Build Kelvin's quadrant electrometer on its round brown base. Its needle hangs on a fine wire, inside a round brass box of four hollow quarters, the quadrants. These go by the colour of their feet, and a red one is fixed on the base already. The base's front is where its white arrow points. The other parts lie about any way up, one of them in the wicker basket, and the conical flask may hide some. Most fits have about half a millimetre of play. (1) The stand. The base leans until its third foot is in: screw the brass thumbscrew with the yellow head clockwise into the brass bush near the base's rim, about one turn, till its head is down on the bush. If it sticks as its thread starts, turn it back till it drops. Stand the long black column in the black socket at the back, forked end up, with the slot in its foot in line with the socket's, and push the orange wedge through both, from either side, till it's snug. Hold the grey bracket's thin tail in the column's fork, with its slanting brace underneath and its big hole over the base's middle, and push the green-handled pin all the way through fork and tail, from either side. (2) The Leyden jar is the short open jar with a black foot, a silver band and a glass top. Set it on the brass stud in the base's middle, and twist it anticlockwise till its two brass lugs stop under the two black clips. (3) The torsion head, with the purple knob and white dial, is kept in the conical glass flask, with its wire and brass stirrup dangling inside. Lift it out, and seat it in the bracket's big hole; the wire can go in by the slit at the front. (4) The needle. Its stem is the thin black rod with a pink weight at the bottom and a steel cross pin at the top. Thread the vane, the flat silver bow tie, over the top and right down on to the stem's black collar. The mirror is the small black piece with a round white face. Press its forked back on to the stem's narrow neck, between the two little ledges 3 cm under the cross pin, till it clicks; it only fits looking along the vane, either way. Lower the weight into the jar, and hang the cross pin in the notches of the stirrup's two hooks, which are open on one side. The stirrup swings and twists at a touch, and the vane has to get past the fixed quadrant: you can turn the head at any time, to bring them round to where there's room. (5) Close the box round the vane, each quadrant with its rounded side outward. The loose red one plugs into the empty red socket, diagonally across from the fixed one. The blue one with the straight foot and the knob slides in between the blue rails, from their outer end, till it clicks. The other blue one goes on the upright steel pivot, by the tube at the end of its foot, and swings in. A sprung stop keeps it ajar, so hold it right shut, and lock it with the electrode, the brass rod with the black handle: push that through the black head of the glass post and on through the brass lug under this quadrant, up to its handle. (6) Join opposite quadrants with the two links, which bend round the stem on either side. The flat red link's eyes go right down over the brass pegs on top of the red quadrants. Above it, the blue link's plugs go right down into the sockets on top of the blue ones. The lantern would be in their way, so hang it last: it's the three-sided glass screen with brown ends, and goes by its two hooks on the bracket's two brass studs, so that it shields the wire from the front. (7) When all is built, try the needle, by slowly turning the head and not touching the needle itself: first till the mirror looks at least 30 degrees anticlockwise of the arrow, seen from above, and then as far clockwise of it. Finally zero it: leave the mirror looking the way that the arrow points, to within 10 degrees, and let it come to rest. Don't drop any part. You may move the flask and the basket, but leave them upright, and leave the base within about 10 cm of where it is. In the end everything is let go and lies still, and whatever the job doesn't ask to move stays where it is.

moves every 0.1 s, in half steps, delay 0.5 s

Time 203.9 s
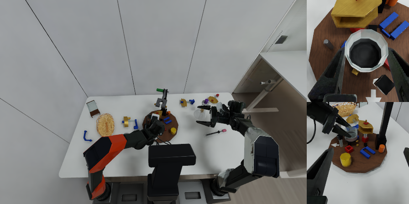C552 R555654347404511527527498596091 L500688351520560577597500475050

L500506498
hold
hold
hold
